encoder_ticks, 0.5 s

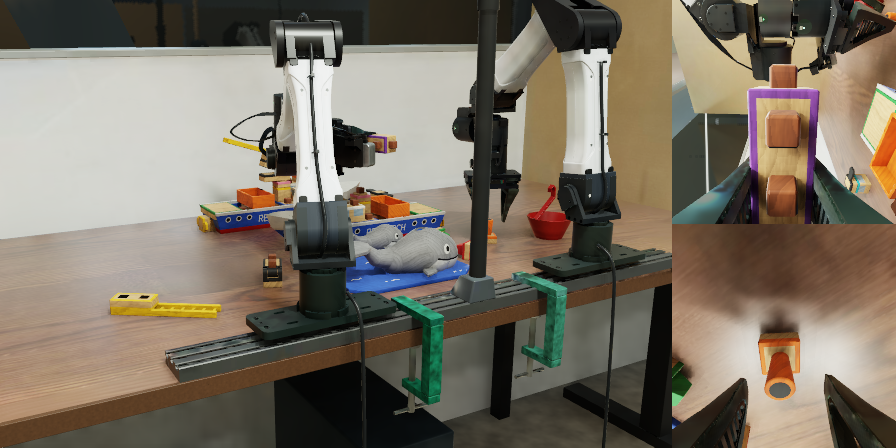R joints -3 97 57 -51 0 27, 270 -266 55, -3 -1 -100, -50 -87 2, 48. L joints -20 114 53 64 68 86, 361 -34 206, 6 -100 1, -1 -1 -100, 31. Camera -784 651 379, 86 -46 -24, -47 -88 0
2009,3148,2691,1464,2050,2358,48,1826,3344,2647,2779,2826,3032,31

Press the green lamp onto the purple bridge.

2100,3076,2693,1477,2043,2212,55,1826,3344,2647,2779,2826,3032,19
